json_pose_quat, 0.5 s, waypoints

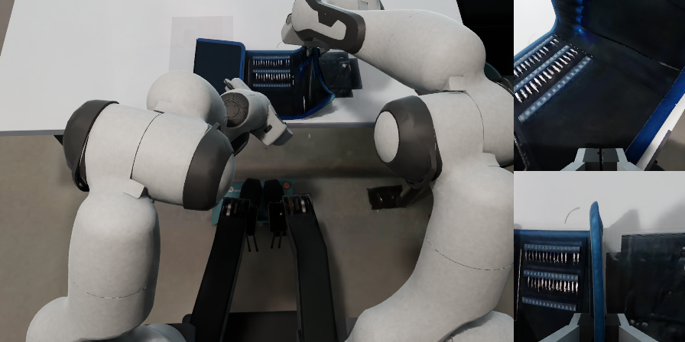R 696 -141 104, -1 22 -98, 2 -98 -22, 7. L 577 -13 21, 49 -27 -83, -72 -66 -21, 2. Camera -18 29 986, 40 -1 -91, -3 -100 0
{"right": {"position": [0.696, -0.141, 0.104], "rotation": [0.110, -0.994, -0.011, 0.002], "gripper": 0.007}, "left": {"position": [0.577, -0.013, 0.021], "rotation": [0.017, 0.862, -0.414, 0.292], "gripper": 0.002}}

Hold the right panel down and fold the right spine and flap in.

{"right": {"position": [0.700, -0.103, 0.128], "rotation": [-0.037, -0.999, -0.009, 0.006], "gripper": 0.001}, "left": {"position": [0.576, -0.014, -0.009], "rotation": [0.017, 0.868, -0.412, 0.278], "gripper": 0.000}}
